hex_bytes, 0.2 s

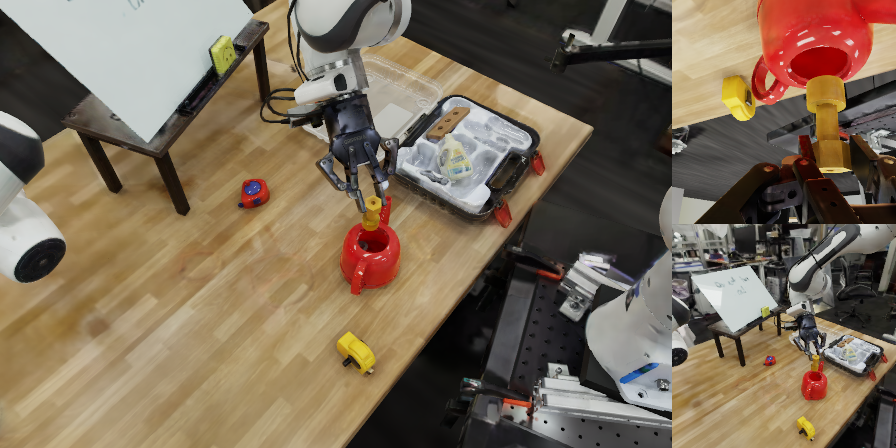R 56 639 504, 27 70 -66, 92 0 38, 28. Camera 807, 0 81 58, 100 0 0

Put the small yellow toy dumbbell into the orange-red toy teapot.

803803800800800800FED
